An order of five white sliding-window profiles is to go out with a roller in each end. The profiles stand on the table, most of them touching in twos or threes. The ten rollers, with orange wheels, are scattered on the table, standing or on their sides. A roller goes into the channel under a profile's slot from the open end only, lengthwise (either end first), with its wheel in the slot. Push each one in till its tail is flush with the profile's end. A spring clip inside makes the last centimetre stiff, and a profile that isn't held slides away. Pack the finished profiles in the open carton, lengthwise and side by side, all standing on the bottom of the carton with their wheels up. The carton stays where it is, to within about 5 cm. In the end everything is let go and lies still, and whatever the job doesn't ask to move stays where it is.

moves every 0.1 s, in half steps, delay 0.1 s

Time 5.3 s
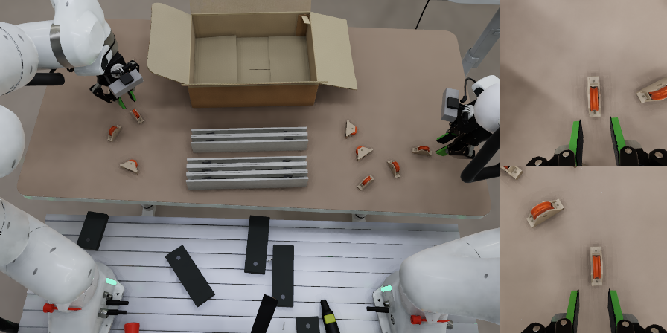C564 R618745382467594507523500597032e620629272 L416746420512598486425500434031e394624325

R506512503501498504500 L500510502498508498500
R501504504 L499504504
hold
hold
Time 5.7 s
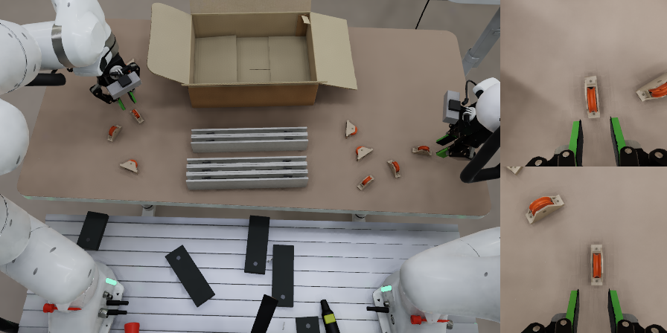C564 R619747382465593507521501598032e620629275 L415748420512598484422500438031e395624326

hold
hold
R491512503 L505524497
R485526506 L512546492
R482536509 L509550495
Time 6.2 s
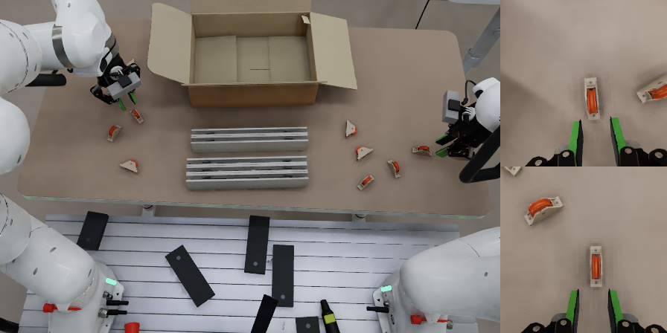C564 R618748382464593507521500598032e621629276 L416750419513598484422500438031e395625327

R484536511500498500500 L506532499
R490526509 L500508502502500500468
R497524504 L500502500502500500468
R502514500502500500468 L500502500502502500471
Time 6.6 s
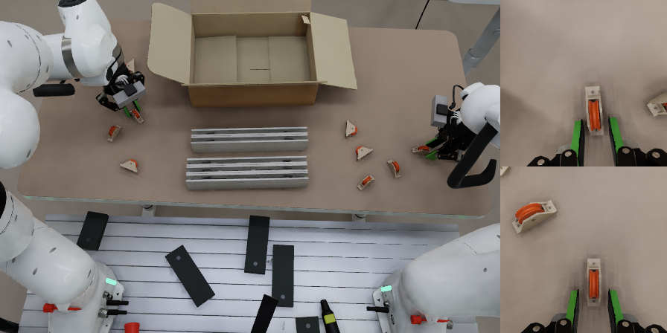C564 R615755384465593507521501598032e621627282 L417755419513598484422500438023e397626330

R500506500502500500468 L500502500500502500482
R500500500500500500471 L500502500500500500486
R500500500500500500481 L500502500500500500486
R500500500500500500487 L503484492500484500486
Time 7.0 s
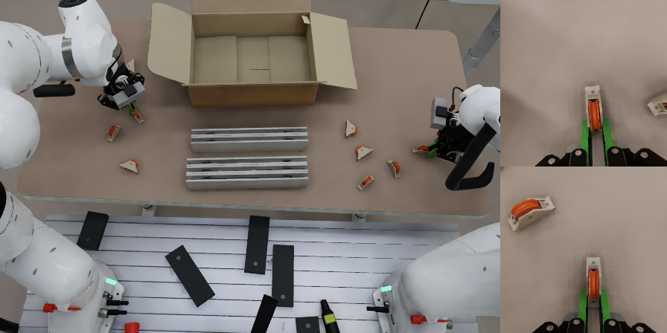C564 R616756384465593507520500598013e621627283 L417756419513598484421500438013e397625329

R500502500500500500487 L506464487500470502490
R492482499500498500487 L521464461500466500490
R486462498500494500490 L529478440500470500490
R489460496 L525498449502480500490
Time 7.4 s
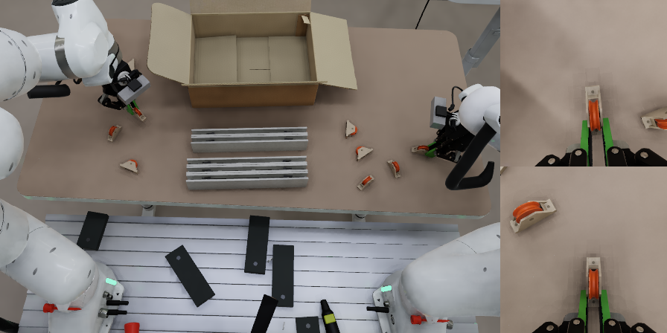C564 R614754384464593507519500598013e621627282 L420750414516598486435500424013e393624323

R475470492498498500490 L524498453504480503490
R451478490498496500490 L527496448500476502490
R439474492500494498490 L531498440502478500490
R441482490 L528496444502478500490
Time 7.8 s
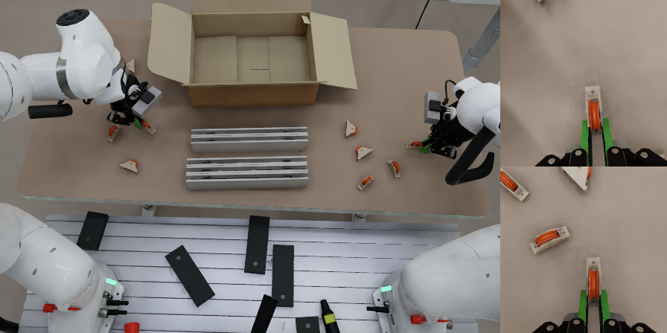C564 R607748383464593505515500599013e621629276 L426749404517598489448499414013e388623313

R437494487500496500490 L528498442502476502490
R431498486 L530496442502478502490
R430498492500496500490 L528496442502478500490
R431498490 L526498442502476500490
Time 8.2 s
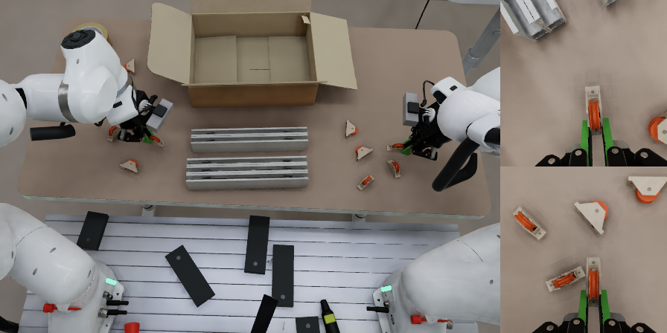C564 R596746381464593504513500599013e622630272 L431749393518598492461499408013e384623303

R431500490500496500490 L530498442502476500490
R431500490 L530498446502476500490
R431500490500496500490 L529498448502476500490
R429500490500496500490 L531498450502476500490
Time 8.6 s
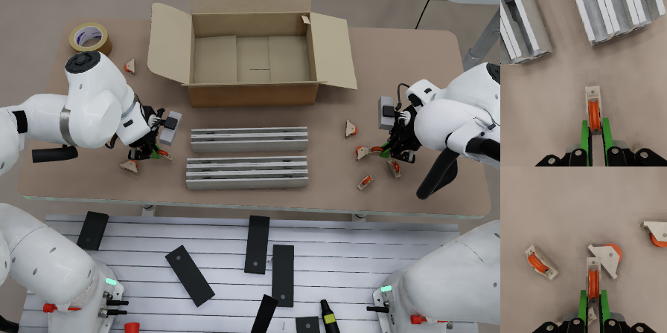C564 R580746379464593503509500600013e623630273 L438748380520598495480499402013e380625291

R428500492500496500490 L528502466502476500490
R432502492500496500490 L525504484502476500490
R432504492500496500490 L524506492502476502490
R436508493500496500490 L515506494502488500490
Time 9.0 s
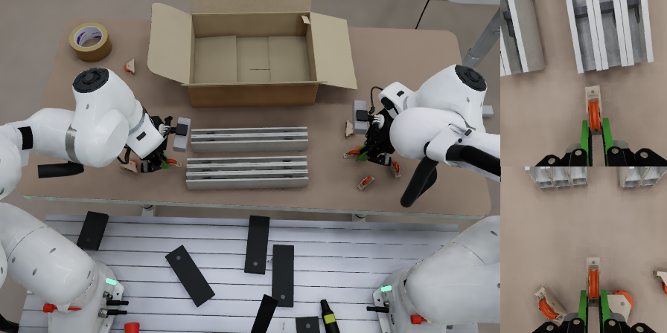C564 R565746377464593501505500600013e623629276 L444748374520598499497500400013e379626285

R444510493 L504502499
R454510494500498500490
R464506496
R474504498
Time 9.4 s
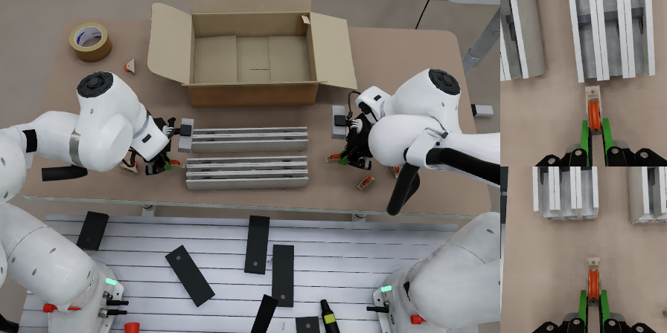C564 R555747375464593501502500600013e622628282 L445749374520598500500500400013e379626285

R478504500500498500490
R482506501
R484506501500498500490
R486504502 Le511500496
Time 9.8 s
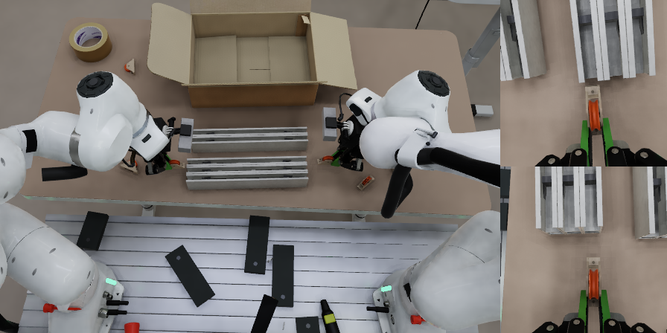C564 R551748374464593500501500600013e620627285 L445749374520598500500500400013e379626285

R484502499500498500490 Le513500496
R484504501500496500490
R486504502
R493502503
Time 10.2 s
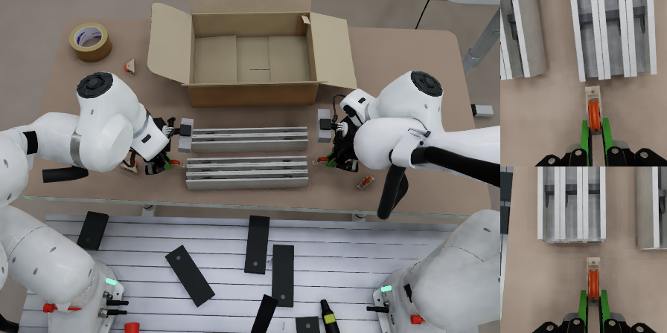C564 R548749374464593499499500600013e619626287 L445749374520598501500501400013e380626284

hold
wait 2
R494498501 L504500499
R488498500 L506500499
R484498499 L506500501
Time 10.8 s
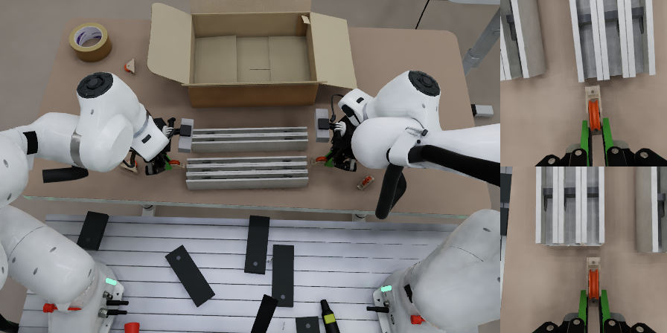C564 R547749375464593499499500600013e619626288 L445749374520598501500500400013e380627284

R488500500 L504502503
R491500503 L506502501
R494500501 L506502501
R494500501 L506500501
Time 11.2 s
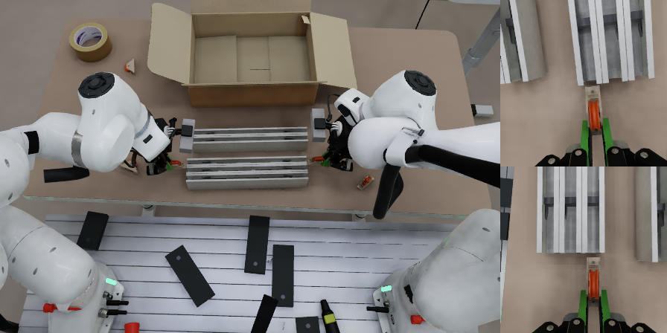C564 R545748374464593499499500600013e618626289 L445749374520598500500500400013e381626285

R494502499 L506502503
R494502501 L506502503
R494502501 L506502503
R494500501 L506502501
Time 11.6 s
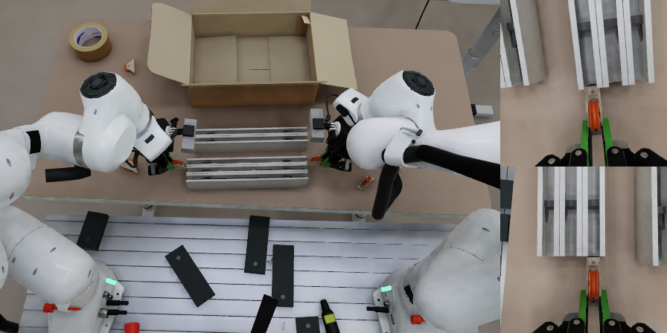C564 R544749374464593499499500600013e618625289 L446749374520598500500500400013e381626285

R492500501 L508500501
R488502500 L512502502
R486504500 L516504503
R486504500 L516504503
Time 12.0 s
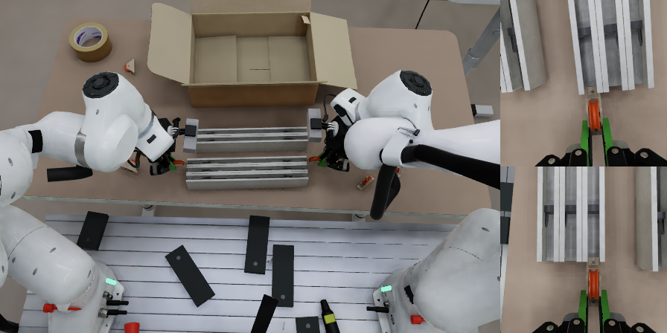C564 R542749374463593499499500600013e617625290 L448749374520598500500500400013e381626286

R490502500 L512504502
R491500503 L508502503e516498503
R487502502 L512502502e517496505
R484502501 L513502504
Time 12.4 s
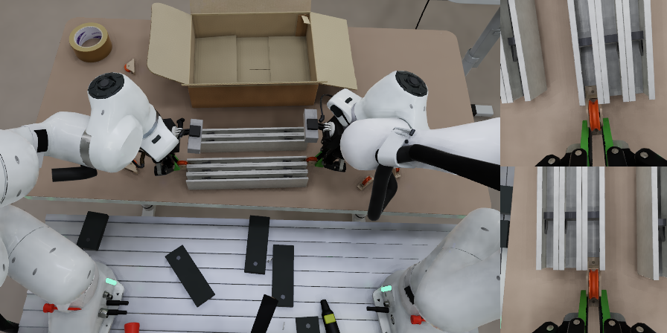C564 R540749374463593499499500600013e616625291 L450749374520598500500500400013e383625287

R482502499 L516502503
R482500501 L518502503
R482498501 L518500501
R486500502 L514500502
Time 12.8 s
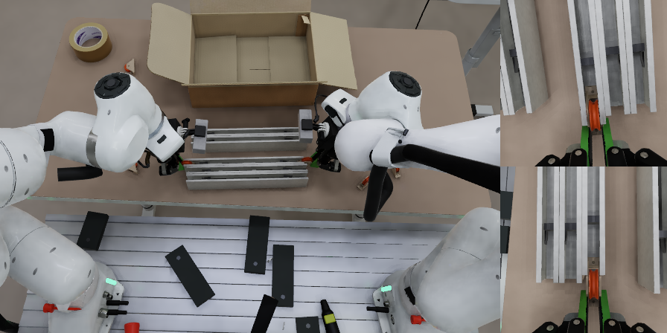C564 R538749374464593499499500600013e615624293 L453749374520598500500500400013e385625288

R490500500 L510500502
R496500499 L506502503
L502502502
Re491498494
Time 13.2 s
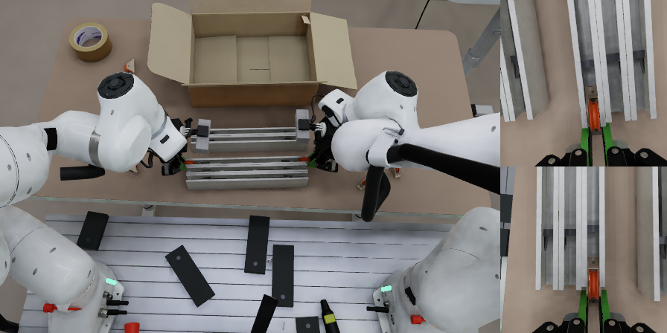C564 R536749374464593499499501600013e614624294 L454749374520598500500500400013e385625289

Re491498494
hold
hold
hold
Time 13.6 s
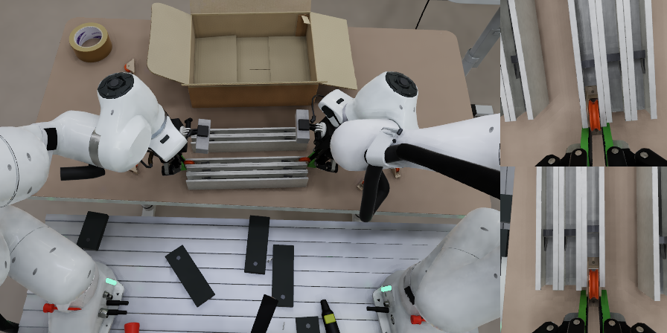C564 R536749374464593499499500600013e613624293 L454749374520598500500500400013e385625289

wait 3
R498500502 L504498501
L506498501
R498500500500500500514 L504500501498498500514
R500500500500500500512 L502500500498498500511
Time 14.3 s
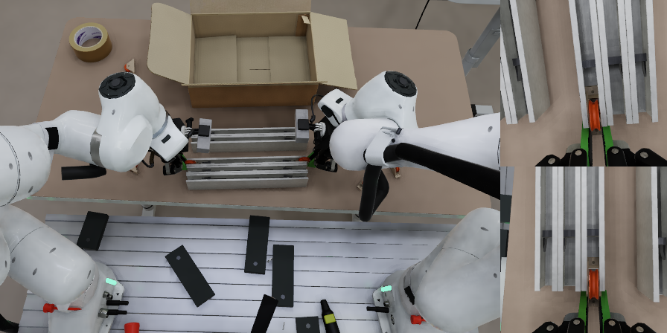C564 R536749375464593499499500600013e613624293 L455749374520598500501500400013e385624290

R506502499501500504512 L492502501498500498511
R514506498501500506500 L484504499499502494500
R519510497501500508500 L476506498499502492500
R517510497501500508500 L478504498502500490500
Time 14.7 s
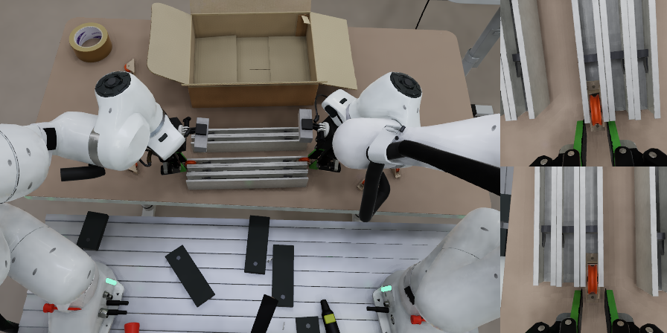C564 R538750375461592499499500600025e614624293 L453750374523597499501499400024e385624290

R514508498500500510500 L480504499501500492500
R516508499500500510500 L480504499501500492500
R515508496501500508500 L482504497499500492500
R507506497 L489502496
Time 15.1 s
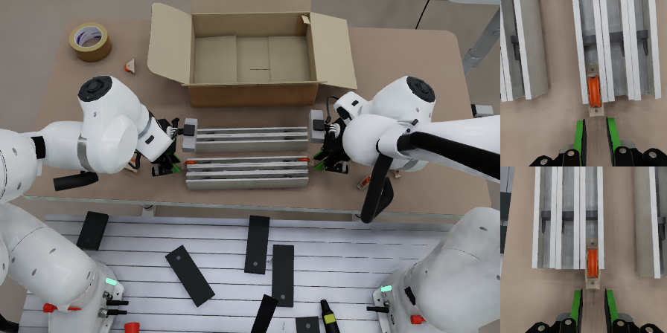C564 R541751375456590499499500600025e617625293 L449751374528596500501500400024e382625289

R503504496 L494502497
R498502498500500500482 L500500500502502500482
R498502500500500500482 L502500500500502500482e511500494
R490502498500500500485 L508502499500500500486e514498498
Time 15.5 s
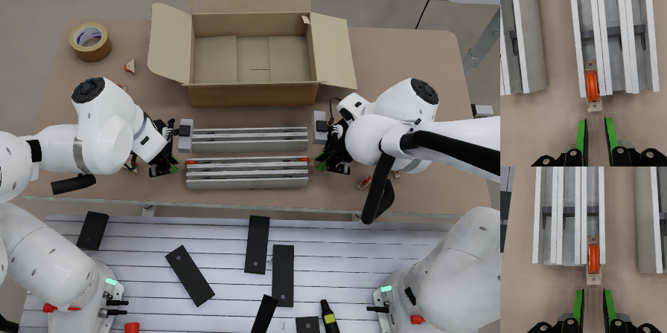C564 R542752375455589500499500600017e618625293 L449751374530595500501500400016e381625288

R484502499500500500495 L514502500
R480504501 L518500501
R480504501e478494508 L518500501
R482502499e481496505 L516500499
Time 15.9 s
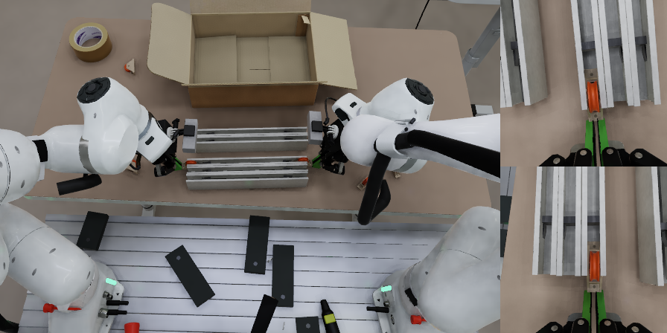C564 R539752374455589499499500600007e616625295 L452751374530595500501500400006e383625289

R484502499 L514500498
R490502500 L514500500
R484500499 L516500501
R482500499 L520500499
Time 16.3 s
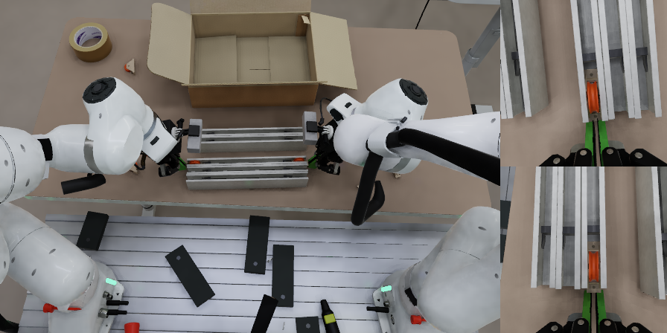C564 R536752374455589499499500600007e614624296 L454751374530596500501500400006e384624291

R486500500 L512500500
R492500499 L506498499
R492498499 L506498499
R492500499 L506498499
